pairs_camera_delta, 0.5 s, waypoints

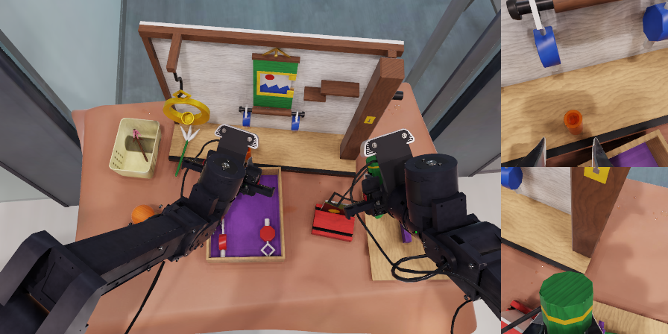R 215 17 702, -14 -34 93, 95 -30 3, 26. L -19 -15 802, 26 -47 85, 94 33 -11, 29. Camera 813, -1 -37 -93

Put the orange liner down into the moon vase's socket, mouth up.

R: grip=-26 | L: position x=+10 y=-15 z=+37 rotation rx=-3.7 ry=+0.1 rz=+0.2 grip=+1
